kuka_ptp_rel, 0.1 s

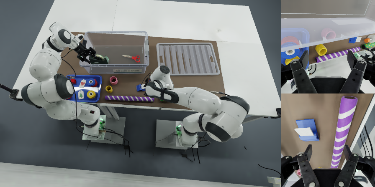R joints 20 -22 34 -152 40 142 109, 245 -17 105, 0 32 -95, -100 -9 -3, 71. L joints -11 -15 22 -126 -24 95 10, 417 410 226, -15 -54 -83, 20 -84 50, 78. Camera -240 -4 1171, 39 2 -92, 7 -100 1

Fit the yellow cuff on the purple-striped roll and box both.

R: PTP_REL {A1 0.28, A2 2.51, A3 1.51, A4 0.34, A5 0.46, A6 2.93, A7 0.76}
R: GRIP(72.0)
L: PTP_REL {A1 0.92, A2 -1.50, A3 -0.36, A4 -1.77, A5 -0.54, A6 -0.68, A7 -5.40}
L: GRIP(78.7)
